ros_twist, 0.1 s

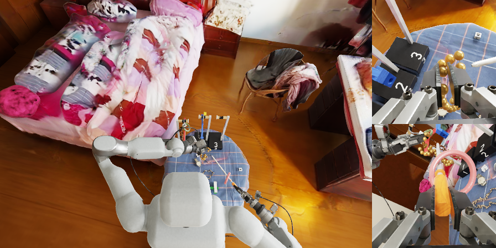R 219 -289 231, 71 70 -5, 32 -39 -86, 17. L 446 -120 285, 32 -62 -72, -91 -41 -5, 9. Camera -100 -13 1442, 53 2 -84, 2 -100 -1

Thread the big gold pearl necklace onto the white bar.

right_twist: {linear: {x: 0.000, y: 0.000, z: 0.000}, angular: {x: 0.00, y: 0.00, z: 0.00}}
right_gripper: {position: 0.000}
left_twist: {linear: {x: -0.039, y: -0.007, z: -0.013}, angular: {x: 0.03, y: 0.01, z: -0.03}}
left_gripper: {position: 0.000}
